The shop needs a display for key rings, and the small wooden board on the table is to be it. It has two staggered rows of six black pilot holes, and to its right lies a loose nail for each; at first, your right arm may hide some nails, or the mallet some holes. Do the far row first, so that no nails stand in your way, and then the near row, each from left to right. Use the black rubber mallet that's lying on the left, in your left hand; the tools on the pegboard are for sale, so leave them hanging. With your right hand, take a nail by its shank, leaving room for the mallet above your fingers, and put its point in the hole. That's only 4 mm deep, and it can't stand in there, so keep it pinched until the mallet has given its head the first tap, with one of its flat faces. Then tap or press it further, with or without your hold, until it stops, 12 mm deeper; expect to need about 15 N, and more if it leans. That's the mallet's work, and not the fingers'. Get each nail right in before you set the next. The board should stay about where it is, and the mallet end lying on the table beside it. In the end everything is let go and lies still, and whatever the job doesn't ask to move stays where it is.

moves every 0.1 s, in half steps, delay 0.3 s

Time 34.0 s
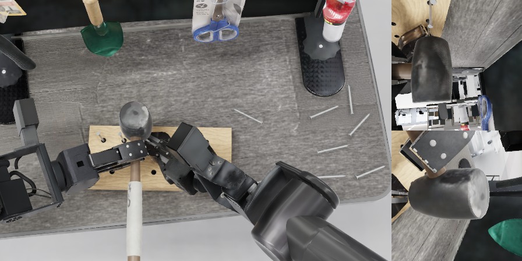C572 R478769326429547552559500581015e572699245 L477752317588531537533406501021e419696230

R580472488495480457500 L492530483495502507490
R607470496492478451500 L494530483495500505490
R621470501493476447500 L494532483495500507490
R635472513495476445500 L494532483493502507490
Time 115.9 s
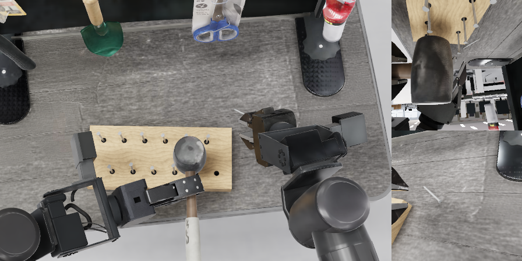C572 R521766333466586539503543410018e560705229 L499754303590528533530405500021e418699221

R502506529469538520500 L487546472493502511490
R501506520471534519500 L487546472493502511490
R500506514478528515500 L487546474493502511490
R500506512482522512500 L487546474493502511490
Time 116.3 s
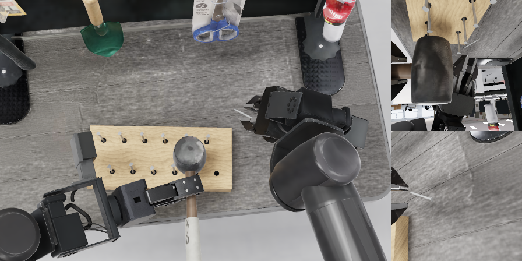C572 R522769339462588528468516406018e558701242 L499754303590528533530405500021e418699221

R499504506489512507500 L487546472493502511490
R499500504 L487546472493502511490
L487546474493502511490
L487546474493502511490
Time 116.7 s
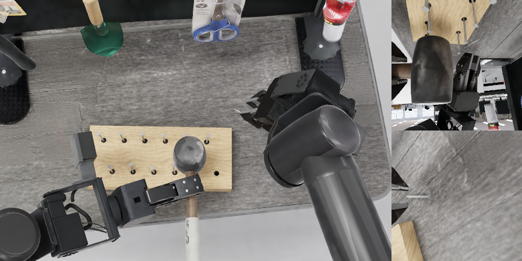C572 R522771341459588522453500412018e557698249 L499754303590528533530405500021e418699221

L487546472493502511490
L487546472493502511490
L487546474493502511490
L487546474493502511490
R498514500 L490532481493502511490
R496528499 L494520487493502511490
R498530500 L497506494493502509490
R500524500 L498492500495502507490
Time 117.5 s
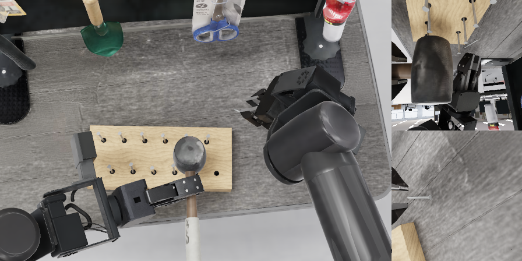C572 R522771341458588522453500412018e557697250 L499754303590529533530405501021e418699221

R500518500e521494513 L496484499
R500516498e527494511 L496476499
R512508502 L496486499
R510502501 L498498498
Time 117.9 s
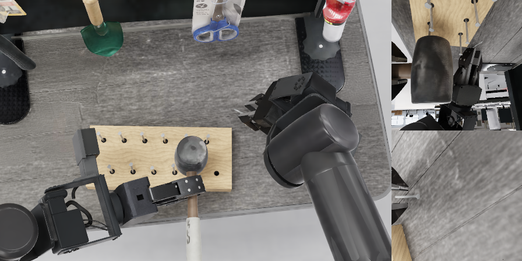C572 R520777340457588522452499412018e558697251 L500752303589534531535406504021e417698221

R506502499 L497504496
R504502499 L497504496
L496504498
L496504498
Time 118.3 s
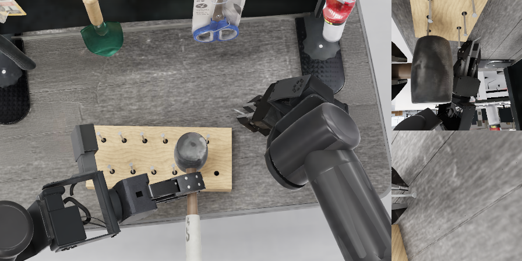C572 R521778341458588522453500412018e560696252 L500750303589534531535406503021e416698221

L498502498
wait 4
R502500500500502500481 L500496498
R502500500500502500481 L500492498
R498500500500500500490 L501486490
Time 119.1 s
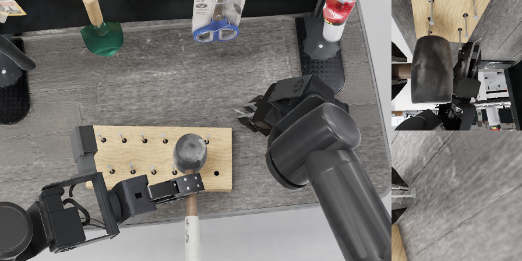C572 R521778341458588522453500412018e560696252 L499750303589534531535406504021e416698221

Re519494508 L502484484
R496492498509490495500e534500498 L501486476
R504482497518478486500 L501486474
R499474492524470485499 L502488472
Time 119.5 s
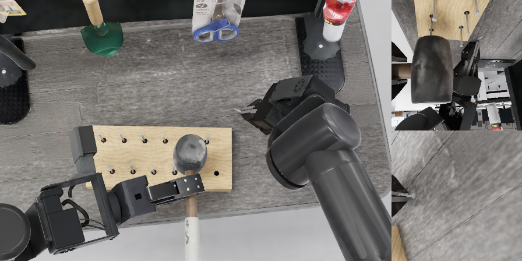C572 R521777341458588523452500412002e562697252 L500748301589535531535407503021e415698219

R494472487528466483499 L502488472
R493470479533460480499 L501492476
R491468475535456478499e568502470 L503494480
R492470467537454477499e574496471 L502496488
